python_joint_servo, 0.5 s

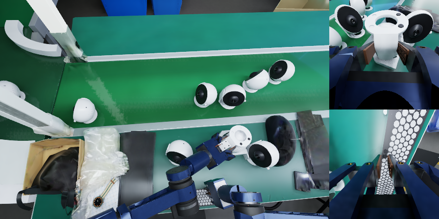R joints -20 60 -104 -108 -66 -17, 326 -187 21, -1 2 -100, -97 -26 0, 13. L joints 10 115 -31 -70 18 -22, 500 -268 119, 35 -70 -63, -89 -46 1, 44. Camera 367 1 780, 40 -2 -92, -3 -100 1
right.servo_j([-0.351, 1.043, -1.807, -1.891, -1.147, -0.293])
right.gripper.move(0.013)
left.servo_j([0.178, 2.009, -0.549, -1.218, 0.310, -0.381])
left.gripper.move(0.044)

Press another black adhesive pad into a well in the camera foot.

right.servo_j([-0.359, 1.043, -1.802, -1.895, -1.140, -0.300])
right.gripper.move(0.014)
left.gripper.move(0.038)
